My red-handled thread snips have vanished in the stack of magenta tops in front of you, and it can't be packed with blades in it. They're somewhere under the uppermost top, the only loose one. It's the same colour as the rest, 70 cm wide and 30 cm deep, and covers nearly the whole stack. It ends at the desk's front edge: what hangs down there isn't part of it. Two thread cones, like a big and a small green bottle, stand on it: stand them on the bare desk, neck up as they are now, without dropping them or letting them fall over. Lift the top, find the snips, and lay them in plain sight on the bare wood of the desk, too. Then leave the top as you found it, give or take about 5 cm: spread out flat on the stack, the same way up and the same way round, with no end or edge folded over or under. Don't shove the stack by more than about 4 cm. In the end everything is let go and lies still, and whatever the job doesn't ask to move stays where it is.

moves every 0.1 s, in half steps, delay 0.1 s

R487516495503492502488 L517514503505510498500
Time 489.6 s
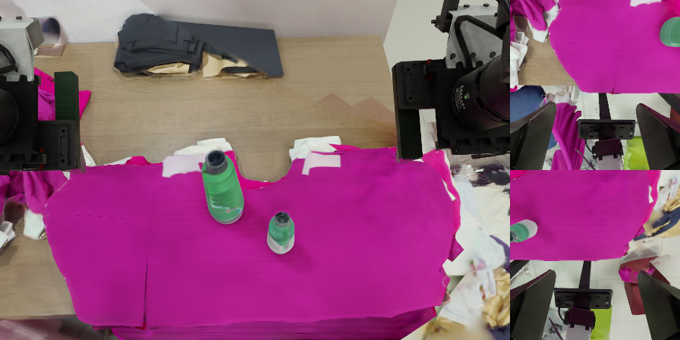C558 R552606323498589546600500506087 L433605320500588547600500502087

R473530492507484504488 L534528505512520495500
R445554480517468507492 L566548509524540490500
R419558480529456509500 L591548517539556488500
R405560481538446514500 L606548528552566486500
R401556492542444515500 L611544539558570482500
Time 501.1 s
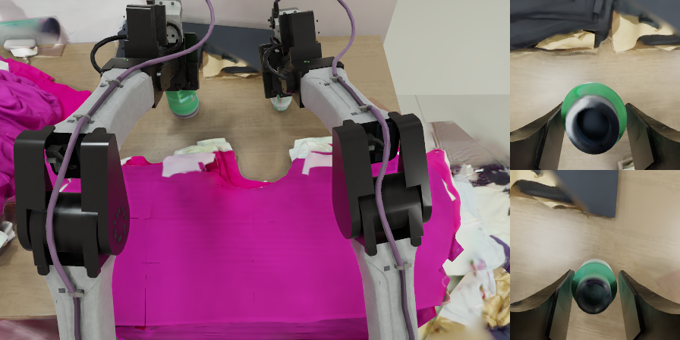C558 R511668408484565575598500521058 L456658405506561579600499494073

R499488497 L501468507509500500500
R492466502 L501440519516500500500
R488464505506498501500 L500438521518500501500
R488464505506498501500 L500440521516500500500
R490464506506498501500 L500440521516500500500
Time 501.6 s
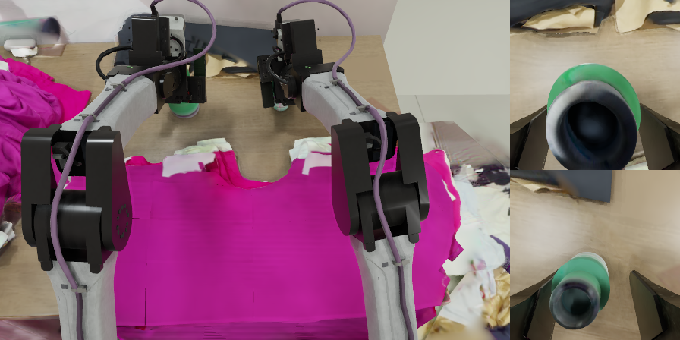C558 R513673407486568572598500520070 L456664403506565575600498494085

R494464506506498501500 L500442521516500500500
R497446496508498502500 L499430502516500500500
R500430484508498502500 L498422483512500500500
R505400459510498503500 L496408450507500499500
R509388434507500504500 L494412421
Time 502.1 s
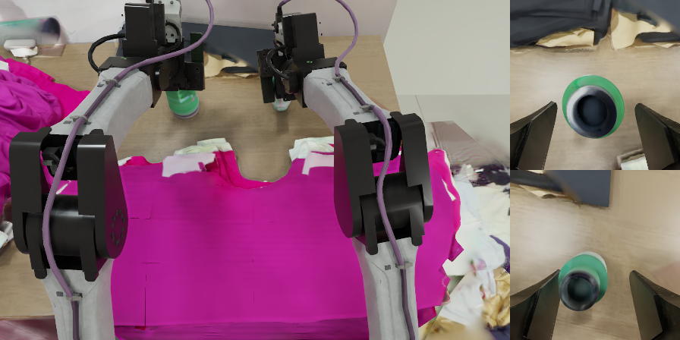C558 R513669407486567573598500520070 L456655404506560580600498493085

R519396410 L508448383486510508475
R527408398499498502500 L521482360475522516475
R545440376493494501500 L540532339462538527484
R555466361487492499500 L558568331454550534500
R567482352485490498500 L571588324449558538500
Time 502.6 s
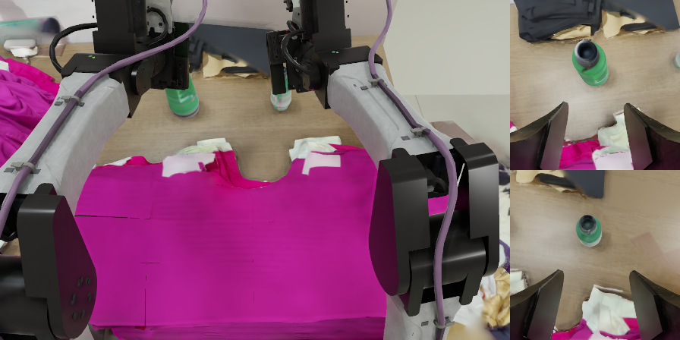C558 R518642388485562577598499520070 L458633384510557582599506484060

R565484351485490498500 L569590321448560540500
R559482350487486499500 L563584319450560541500
R555482350486484501500 L556576318450560541500
R553484349484484500500 L553574316451560542500
R552490346481484501500 L549576312450558543500
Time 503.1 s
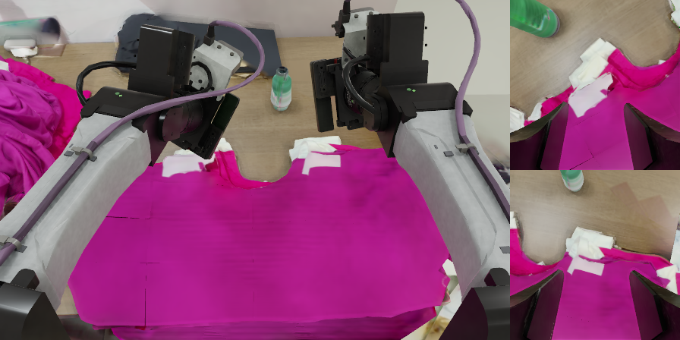C558 R533631360485564575597497522070 L475638355523575563582520447060

R550496342478482502500 L543578309448556547500
R549500339476482502500 L536574309449554549500
R545502339476480502500 L526572311450552552500
R541504337475480504500 L516570312451552555500
R536504339474478506500 L502578320454550557500
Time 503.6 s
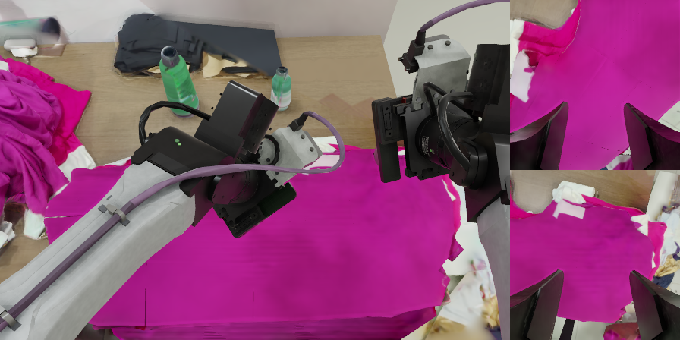C558 R549620332486567573597494524070 L493644325527589537549520415060

R531498343475476507500 L492586330456550558500
R518490366481474510500 L471600364461542556500
R506488384485472510500 L458606399465536554500
R485496416489472512500 L448608429470528550500
R476502441492474514500 L446606445474524547500
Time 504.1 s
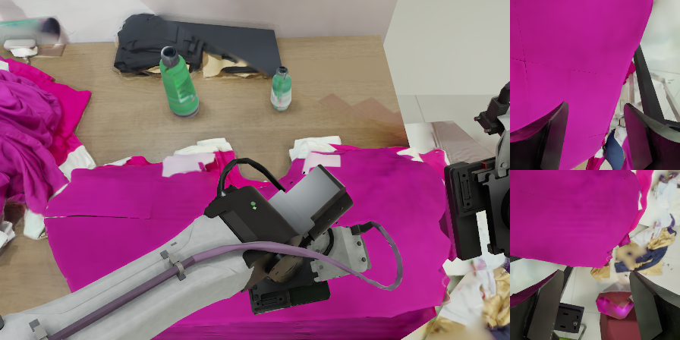C558 R563616306487574566596493526070 L501655301518597515515512402060

R469506469494478515500 L451584456478518538500
R471506486496484516500 L460564466484514532500
R475506495497490517500 L462548474487510527500
R479506500497494517500 L463540477488506525500
R483506502498494515500 L459538475488504525500
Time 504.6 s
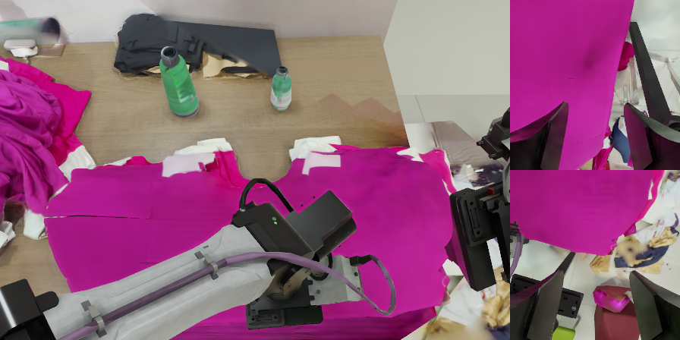C558 R561615300482576562594494535070 L499664297510599508505508400060

R484506505498496515500 L456538475487502527500
R486504504499498513500 L457538474487502527500
R492502502500498509500 L457538474487502527500
R493502501 L462530478489502524500
L469516485493500517500
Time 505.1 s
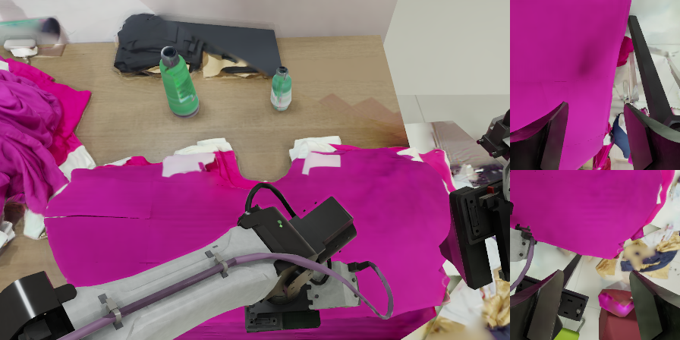C558 R560616300477575562593498536070 L498666296507600506504506400060

L478504490494500510500
L484500491496500507500
L489500491
L493500496
L497500498
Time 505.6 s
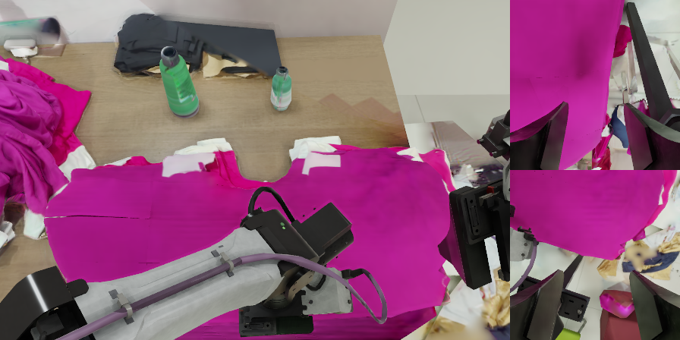C558 R560616300476575562593500537070 L494668294500600503503503400060

hold
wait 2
L503506504
L503512506
L503512506
L506514510
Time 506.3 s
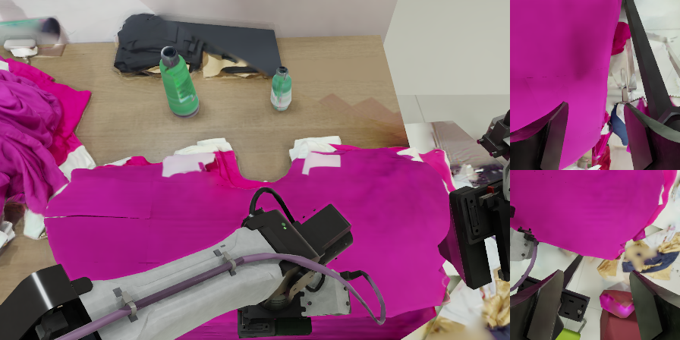C558 R560616300476575562593500537070 L494669294498600502503502400060

L509514512503500495500
L511514513504500493500
L513516514505500491500
L514518515505498491500
L516516516505498491500
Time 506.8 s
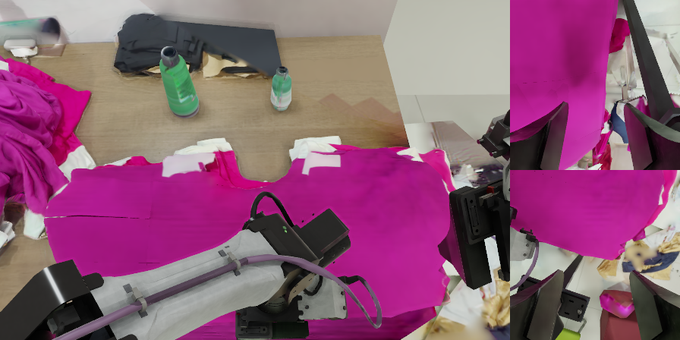C558 R560616300476575562593500537070 L493671293497600501502501400060

L516520516505498491500
L500500500500500500500
L500500500
hold
hold
L499500502500500500460
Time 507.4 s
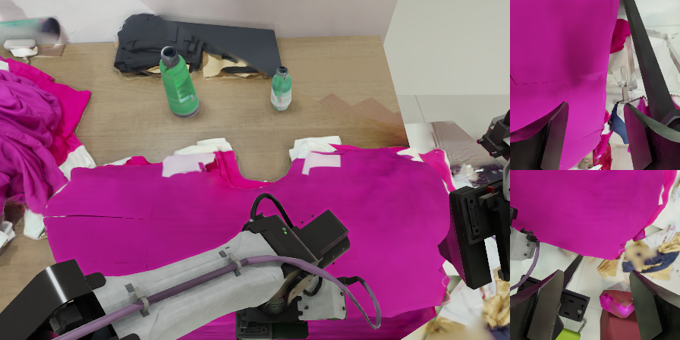C558 R560616300476575562593500537070 L493672293497600501501501400060

L499500502500500500460
L504500497498498499460
L506502494496498495478
L508502498497498496487
L510502499498498495492
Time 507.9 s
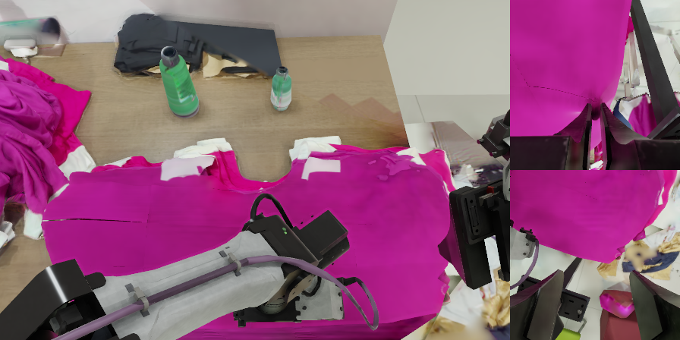C558 R560616300476575562593500537070 L491672294494600503501503400009

L510502499498498495492
L510502499498498495492
L509502500
L507502499
L506500501
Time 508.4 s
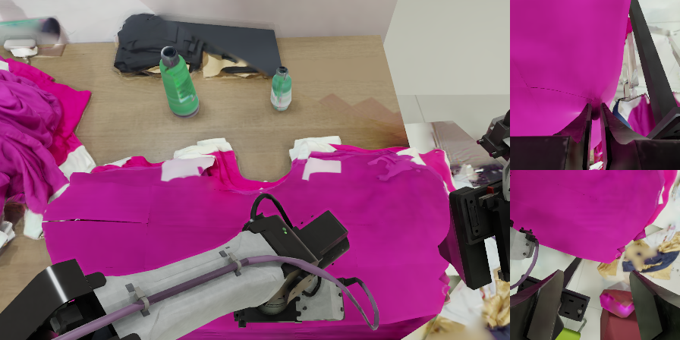C558 R560616300476575562593500537070 L492672293495600502501502400009

L506500501
L505500503
L505500503
L505500503
L503500502
hold
L501480507
L499458513503500499492
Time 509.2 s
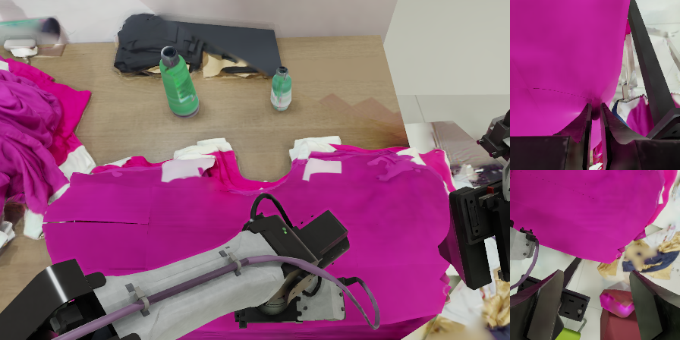C558 R560616300476575562593500537070 L492672293496600501501501400009

L500418525505500496492
L497382535507500495492
L487360543513502498492
L476352546517506503492
L471354555526506508492
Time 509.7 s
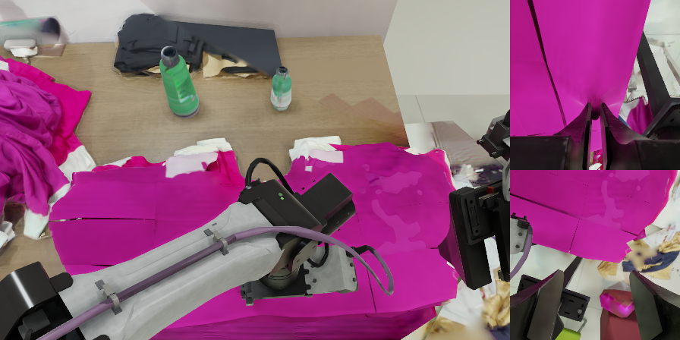C558 R560616300476575562593500537070 L496658300503600503505503400009

L465360558528506511492
L460366567532508516492
L458372575536506518492
L458386587539506520492
L461400598545506523492
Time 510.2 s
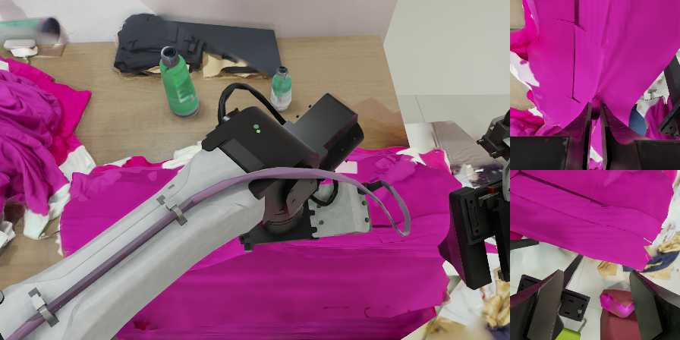C558 R560616300476575562593500537070 L497633313508597521507521402009

L462410609547504522492
L466410618552504522492
L467416628553502520492
L473422641552502518492
L479432651551502515492
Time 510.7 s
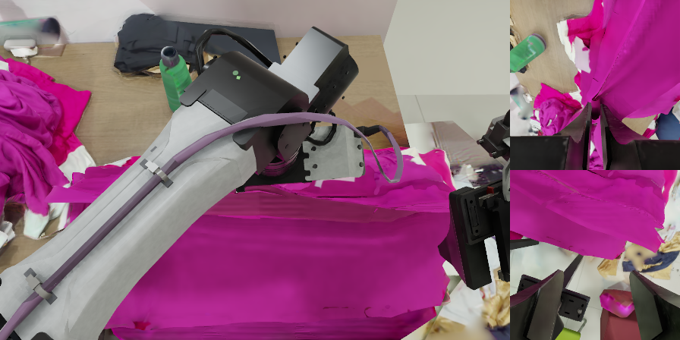C558 R560616300476575562593500537070 L494621332503591542505542409009

L482438658550502512492
L485440657550500512492
L486436655550500512492
L488434640549500511492
L487434621545498509492
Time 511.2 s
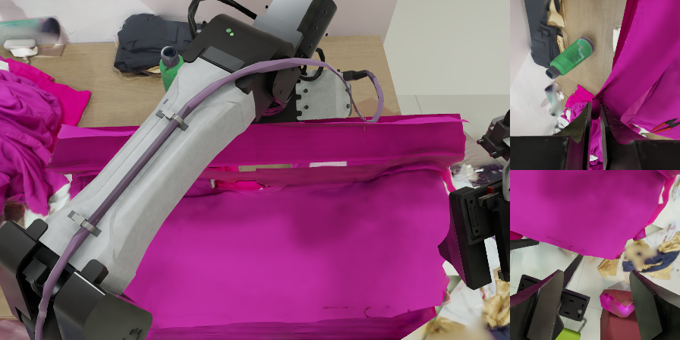C558 R560616300476575562593500537070 L493618355502582557504557418009

L487438592538498510492
L488440571534498510492
L487442548527496508492
L488444534526496508492
L486444529524494507492
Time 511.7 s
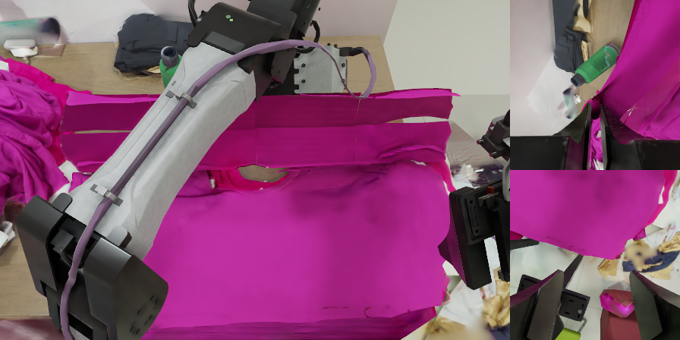C558 R560616300476575562593500537070 L493617369503576565502565424009

L485448526523494508492
L485448523521494507492
L485448523521494507492
L486454522519494506492
L485470514514494508492
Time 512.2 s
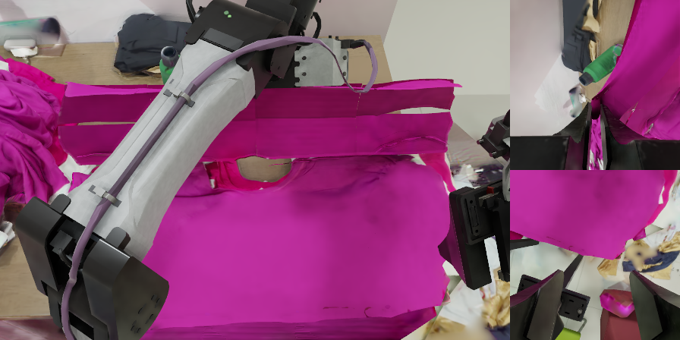C558 R560616300476575562593500537070 L493614371503573568502568427009

L486486508508496507492
L489494503504496505492
L494498499
L495502497
L497504496
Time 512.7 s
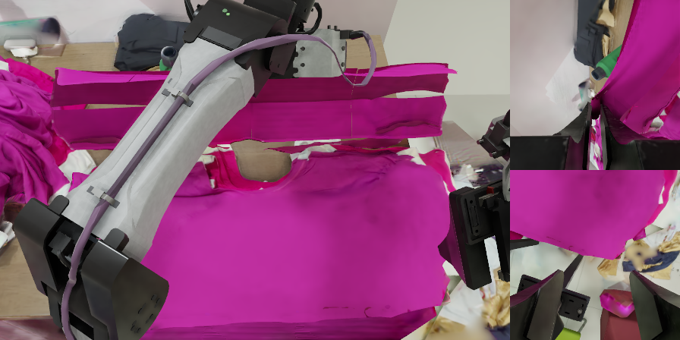C558 R560616300476575562593500537070 L492609373499568573501573432009

L498504495
L500504496
L500506496
L500504496
L500504496
L500504496
L500504496
L500504496
L500502496
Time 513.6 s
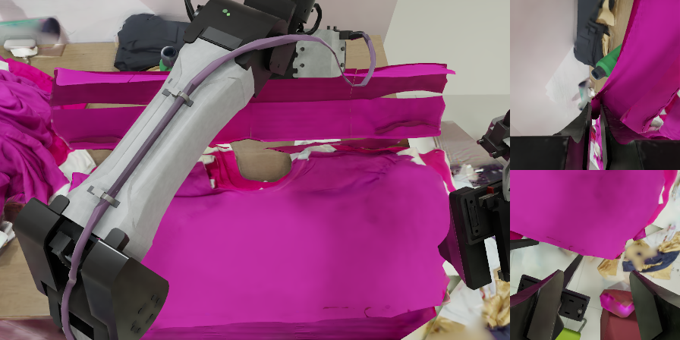C558 R560616300476575562593500537070 L491610373499568573501573432009

hold
hold
hold
hold
R476512505502496501488
R451524509503490502488
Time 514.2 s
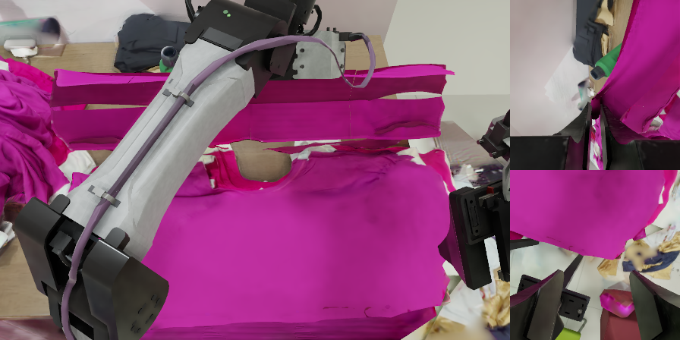C558 R559616300476575561593500537068 L491610373498568573501573432009

R409544520508480502492
R386552532513476501500
R374556544518476501500
R376554557521480503500
R380550570525486505500
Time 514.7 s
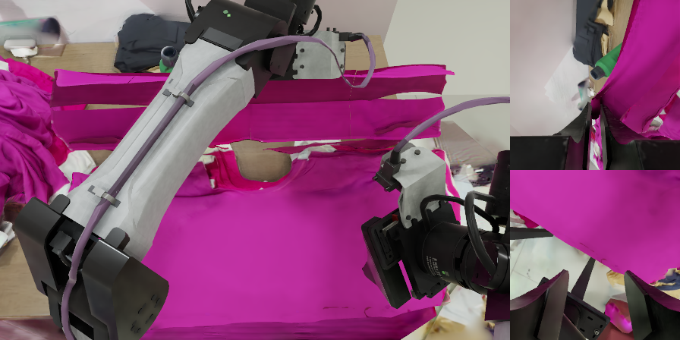C558 R535630299458575551581505558059 L491610373498568573501573432009

R378546578528490507500
R371538586531490510500
R362532590532490513500
R351526593532488516500
R343522591534484517500
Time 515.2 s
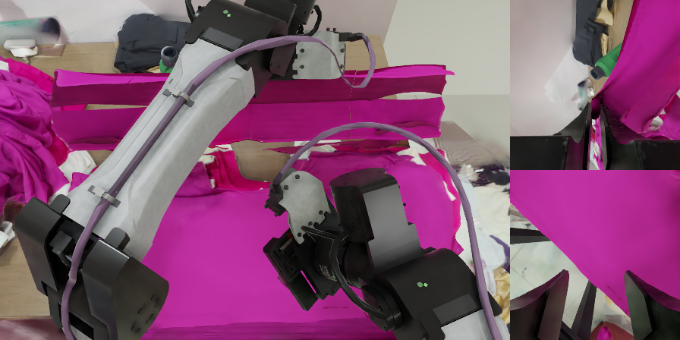C558 R508647303447573542566505575059 L491610373498568573501573432009

R346510590532488516500
R349498585530490517500
R350490583526492515500
R343478584525490516500
R337468585525490516500
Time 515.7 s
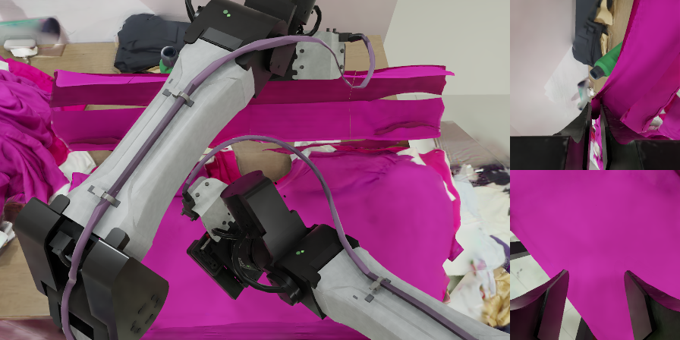C558 R482661310442574534555504583059 L491610373498569573501573431009

R338470581522488517500
R340476573519488515500
R340484568516486512500
R341488562515486511500
R346492558513484510500
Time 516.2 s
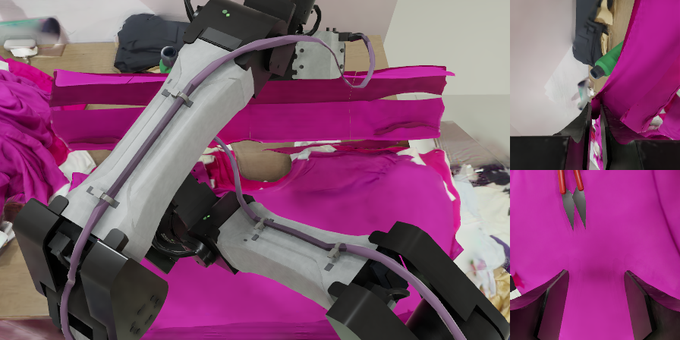C558 R453664320437572530545503589059 L491610373498569573501573432009

R368494547511486509500
R389496538510488506500
R422498525508490502500
R440498517506492501500
R464496512506492501500
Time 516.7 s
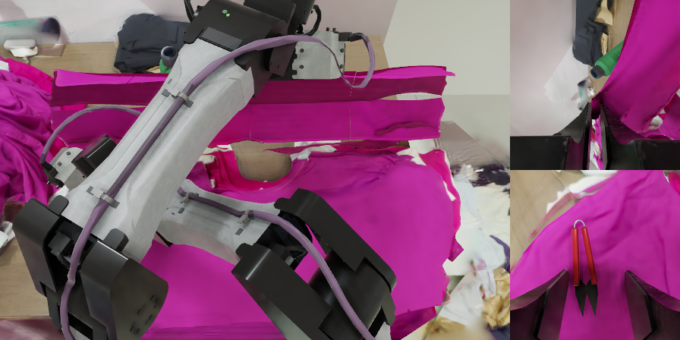C558 R432666328434570527540502592059 L491610373498569573501573432009

R474496510506494501500
R480496507508494502500
R477494508508494502500
R477494508508494502500
R477492508508494502500
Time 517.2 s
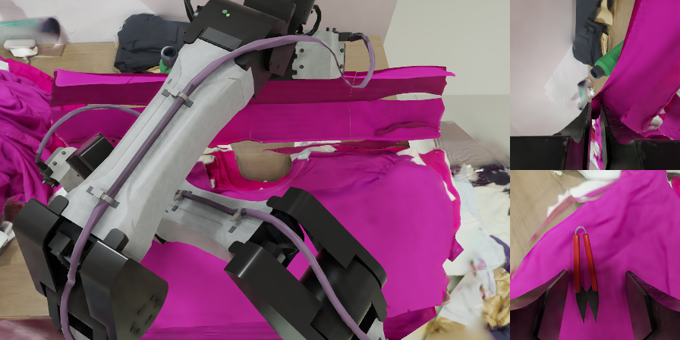C558 R431666328434570527539502592059 L491610373498569573501573432009

R480494507507496504500
R486494504505496503500
R491496504
R492494507
R494494506
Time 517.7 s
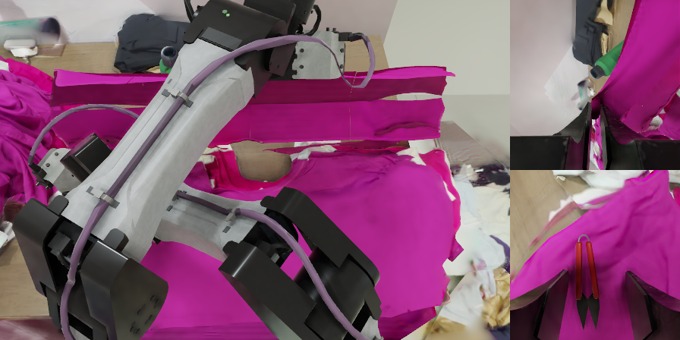C558 R429666328433570526537500593059 L491610373498569573501573432009

R495494504
R495494504
R496496503
R496496503
R499498502
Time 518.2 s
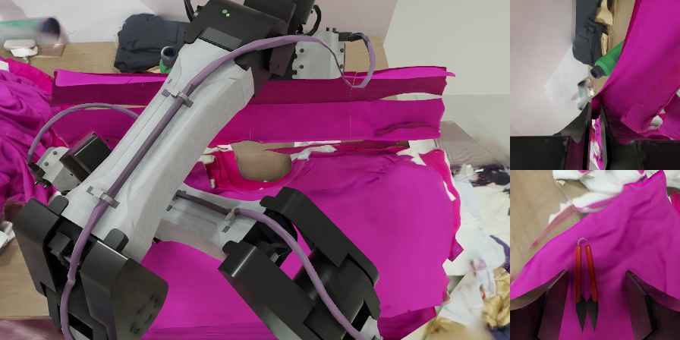C558 R429665329433569527537500593059 L491610373498569573501573432009

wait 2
R501502494
R504502489500496500500
R507504483500494500500
R508508477498490499500
R511512472498488499500
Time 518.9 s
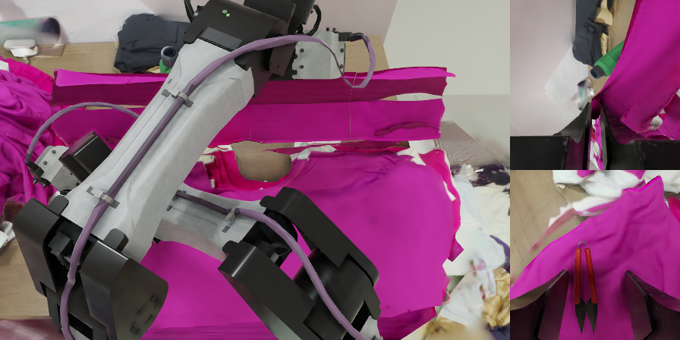C558 R428665329432568527536499593059 L491610373498569573501573431009

R513512468497488498500
R513512473498490499500
R516518472497494496500
R500500500500500500500
hold
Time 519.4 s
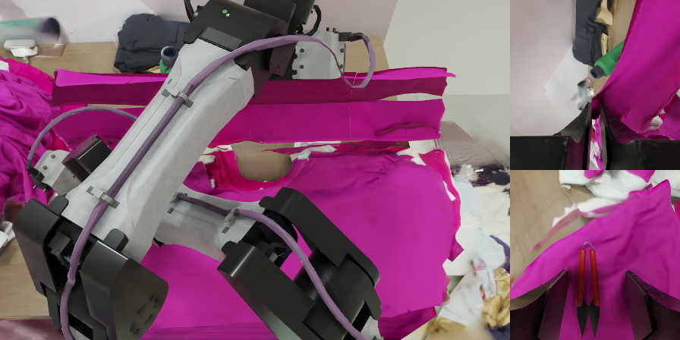C558 R427666328429566526533498594059 L491610373498569573501573431009

hold
R502502497
R504506497498500499460
R504506497498500499460
R504506497498500499465
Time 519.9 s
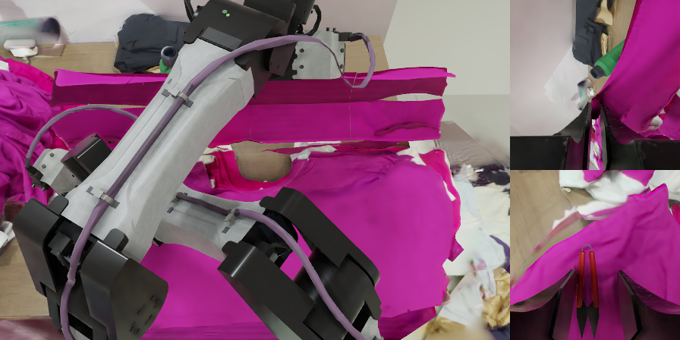C558 R427665329429565526533498594031 L491610373498569573501573431009

R504506497498500499487
R504506497498500499491
R504506497498500499492
R504506497498500499492
R504506497
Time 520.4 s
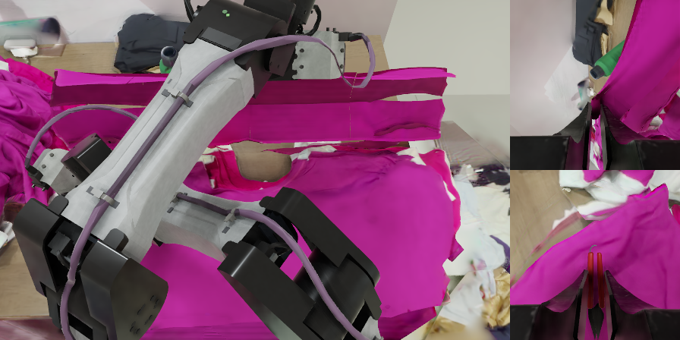C558 R427665329429565526533498595016 L491610373498569573501573431009

R504504497
R504506497
R504504497
R504504497
R502504497
R504506497
R504504497
R504504497
R502504497
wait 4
R506486497
R513474493
R542456478499502497490
R574438462497504496490
R609428449497508494490
